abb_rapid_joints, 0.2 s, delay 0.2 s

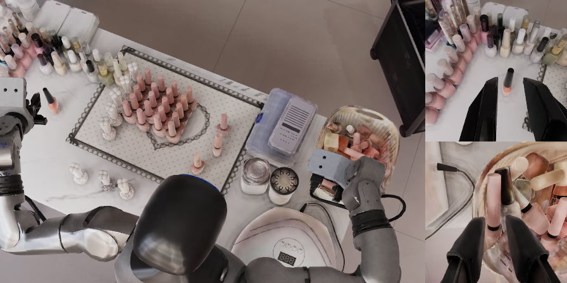R joints -79 -84 65 -8 19 30 72, 288 -210 115, 12 20 -97, 99 -3 12, 19. L joints 27 63 66 -4 -63 58 -13, 210 442 166, 78 27 -56, 33 -95 0, 22. Camera -163 -116 1320, 34 14 -93, 38 -93 0
T_ROB_R: MoveAbsJ [-78.6,-84.3,64.9,-8.4,18.7,29.6,72.0], vmax, fine, tool0;
T_ROB_R: g_MoveTo 18.9;
T_ROB_L: MoveAbsJ [26.6,63.2,65.9,-4.0,-63.2,58.5,-12.7], vmax, fine, tool0;
T_ROB_L: g_MoveTo 22.4;

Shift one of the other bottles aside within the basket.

T_ROB_R: MoveAbsJ [-72.5,-85.0,64.1,-5.3,23.2,21.2,65.9], vmax, fine, tool0;
T_ROB_R: g_MoveTo 17.9;
T_ROB_L: g_MoveTo 22.9;
